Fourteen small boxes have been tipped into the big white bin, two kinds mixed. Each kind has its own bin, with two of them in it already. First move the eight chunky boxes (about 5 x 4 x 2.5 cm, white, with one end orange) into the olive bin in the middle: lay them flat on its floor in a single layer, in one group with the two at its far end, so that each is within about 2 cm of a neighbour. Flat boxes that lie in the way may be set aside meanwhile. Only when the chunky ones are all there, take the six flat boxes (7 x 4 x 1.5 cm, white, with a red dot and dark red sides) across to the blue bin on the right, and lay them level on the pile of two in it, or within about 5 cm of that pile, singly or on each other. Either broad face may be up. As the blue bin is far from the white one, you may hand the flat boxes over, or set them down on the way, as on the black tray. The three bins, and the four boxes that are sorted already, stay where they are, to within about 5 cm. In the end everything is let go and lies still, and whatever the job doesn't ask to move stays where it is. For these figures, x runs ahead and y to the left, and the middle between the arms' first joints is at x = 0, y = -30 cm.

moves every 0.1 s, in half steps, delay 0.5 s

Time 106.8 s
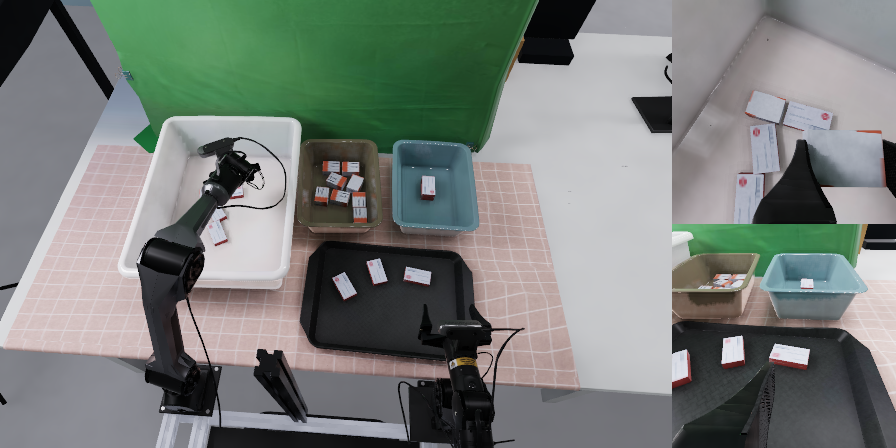C559 R565726328501532595600499500100 L434725418473582550591504542052

L660486457500542506490
L640536456494528508490
L622576455491514511490
L590598461489502513490
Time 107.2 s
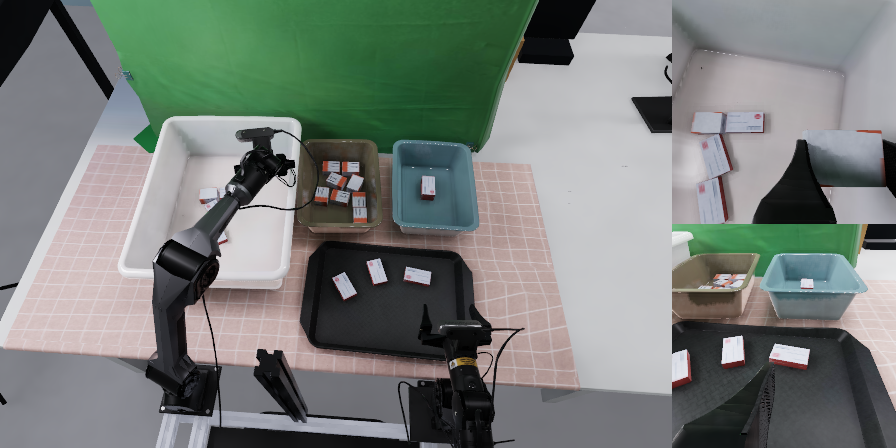C559 R565726328501532595600499500100 L462713417488579560599506511052

L570600466489494513490
L541576484494492508490
L522552497498492504490
L510518503
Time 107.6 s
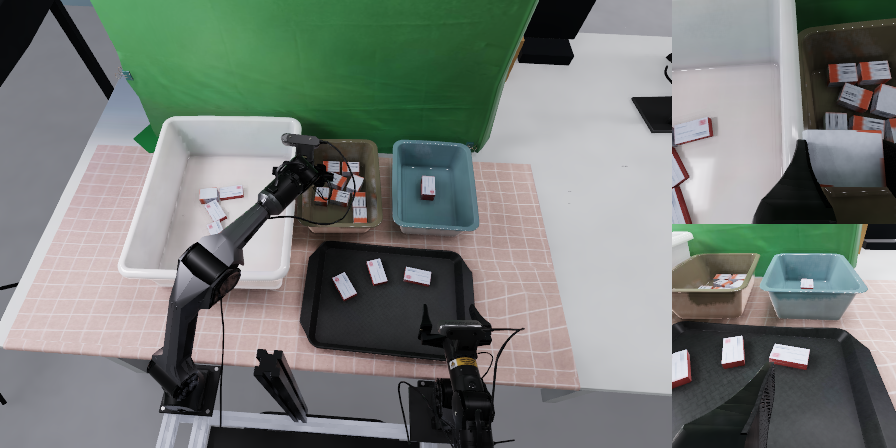C559 R565726328501532595600499500100 L484716411496580560599510493052

L506496506
L506482504
L506478504
L506480504
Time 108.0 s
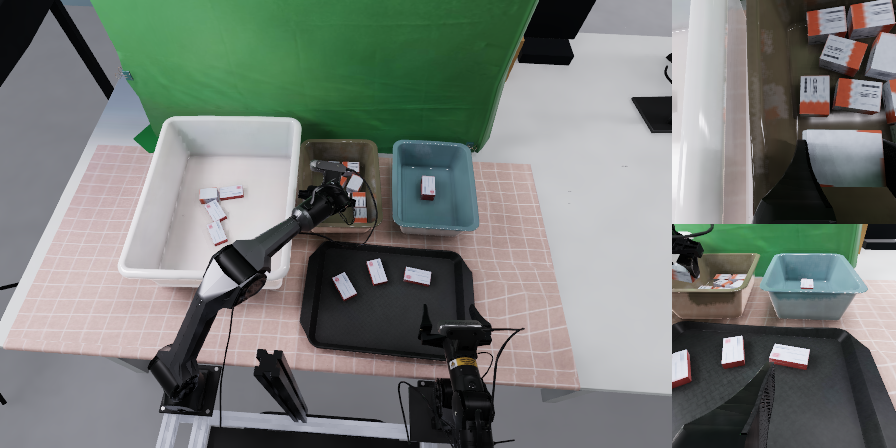C559 R565726328501532595600499500100 L494735406488584553598518493052

L506480504
L506482502
L504486500
L502490498
